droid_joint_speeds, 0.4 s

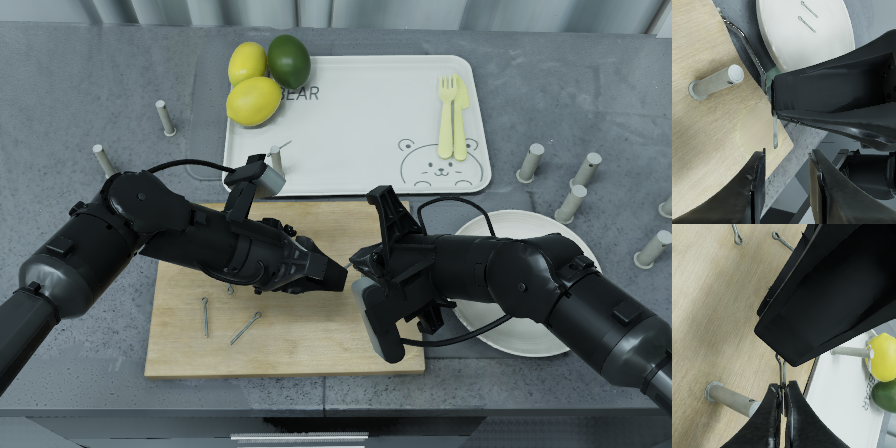R joints 36 86 -65 30 32 -114, 305 -6 124, 40 60 -69, 60 40 69, 2. L joints -19 89 -67 -57 62 27, 280 29 133, 5 -78 -62, -41 -58 70, 19. Camera 5 11 705, 51 2 -86, 3 -100 -1

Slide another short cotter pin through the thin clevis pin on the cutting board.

[0.00, 0.00, 0.00, 0.00, 0.00, 0.00, 1.00, 0.00, 0.00, 0.00, 0.00, -0.01, 0.00, 0.81]
